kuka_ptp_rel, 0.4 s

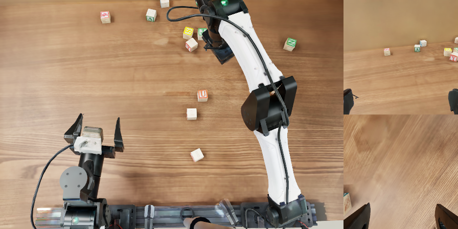R joints 20 147 146 -86 15 79, 485 -117 101, 14 -21 -97, -86 -51 -2, 61. L joints -1 1 1 -5 5 4, 243 232 181, 99 -11 -8, -12 -99 -7, 94. Camera 21 46 902, 31 0 -95, -2 -100 0

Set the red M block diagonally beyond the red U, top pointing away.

R: PTP_REL {A1 -0.33, A2 -0.53, A3 -3.41, A4 8.87, A5 5.98, A6 -9.14}
R: GRIP(62.0)
